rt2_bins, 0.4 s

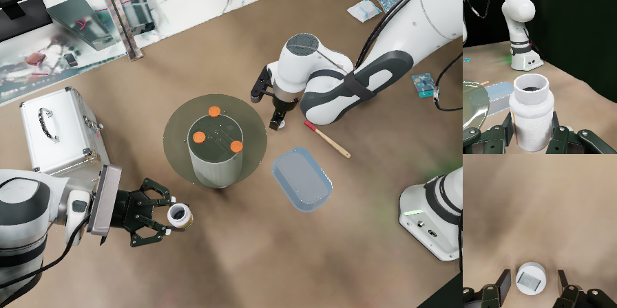R 464 -308 23, 1 -1 -100, 55 -83 2, 60. L 275 108 252, -53 -77 -36, -82 57 0, 45. Camera 115 84 880, 34 -21 -92, -50 -86 1

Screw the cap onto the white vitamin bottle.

0 128 128 127 129 128 127 196 128 128 128 128 128 128 239
